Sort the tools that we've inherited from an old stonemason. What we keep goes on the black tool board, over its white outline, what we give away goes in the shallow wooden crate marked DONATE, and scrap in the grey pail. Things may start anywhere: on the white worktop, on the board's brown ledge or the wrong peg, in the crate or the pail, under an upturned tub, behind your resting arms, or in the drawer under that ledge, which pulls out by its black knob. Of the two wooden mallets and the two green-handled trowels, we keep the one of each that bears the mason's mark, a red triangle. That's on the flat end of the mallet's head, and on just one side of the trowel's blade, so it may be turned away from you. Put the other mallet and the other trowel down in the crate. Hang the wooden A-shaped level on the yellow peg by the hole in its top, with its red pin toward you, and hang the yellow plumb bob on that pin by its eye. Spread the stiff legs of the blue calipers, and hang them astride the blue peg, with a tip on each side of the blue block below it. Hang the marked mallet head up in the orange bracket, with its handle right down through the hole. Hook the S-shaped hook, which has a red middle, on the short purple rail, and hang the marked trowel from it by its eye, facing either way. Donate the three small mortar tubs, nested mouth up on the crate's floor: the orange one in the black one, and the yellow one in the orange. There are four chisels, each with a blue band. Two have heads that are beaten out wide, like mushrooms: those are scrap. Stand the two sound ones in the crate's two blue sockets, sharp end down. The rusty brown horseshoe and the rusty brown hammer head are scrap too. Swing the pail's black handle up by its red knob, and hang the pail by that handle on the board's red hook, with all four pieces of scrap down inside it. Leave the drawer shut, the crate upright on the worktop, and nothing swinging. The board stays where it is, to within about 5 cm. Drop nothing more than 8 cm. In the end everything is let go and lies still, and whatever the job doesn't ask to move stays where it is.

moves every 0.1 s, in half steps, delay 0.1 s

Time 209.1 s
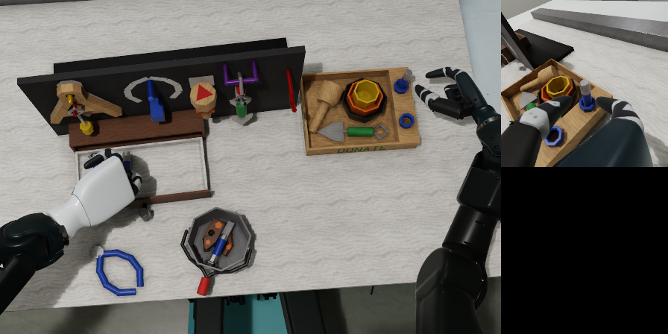C573 R578781379425540553563520575028e578764284 L440782332481582553592495539047e385735248

R494500500 L519532523504516536500
R502504498 L511514515503510520500
R504502498 L508502506500504506500
L502496504
hold
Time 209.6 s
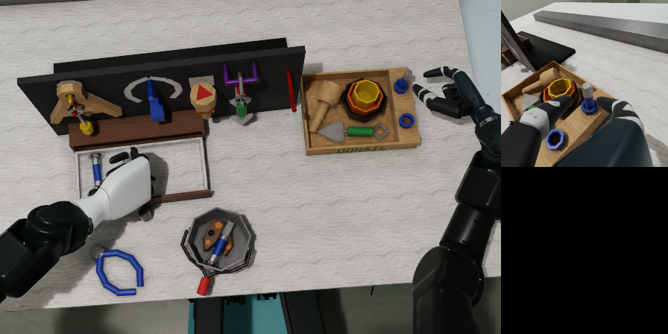C573 R577781379424540552563520575028e576764284 L442786335472578556594509533047e389731256

hold
hold
hold
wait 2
L498516504
L495532510
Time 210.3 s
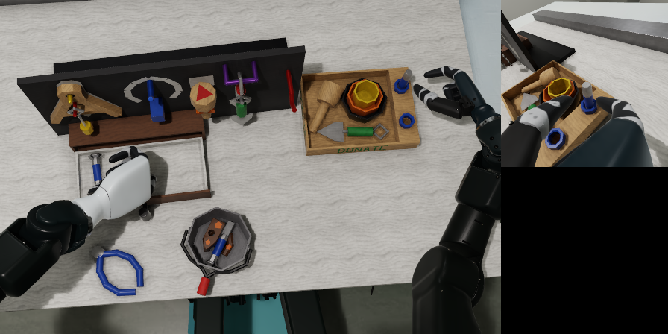C573 R577781379425540552563520575028e576764284 L442786336472578556594510533047e390731256

L495540510
L498538508e509496515
L498532506e509486517
L494524508
L497518510
